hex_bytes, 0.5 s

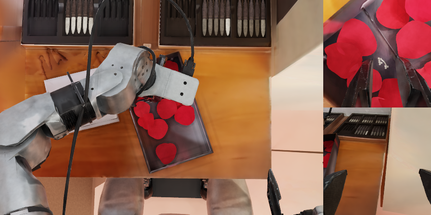R 206 588 -46, -13 31 94, 99 2 13, 82. L -22 694 102, 23 97 -8, -30 -1 -95, 23. Camera 709, -2 99 10, 100 2 0

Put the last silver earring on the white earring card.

8008008008008008000007FF7F580A82280780DFFF
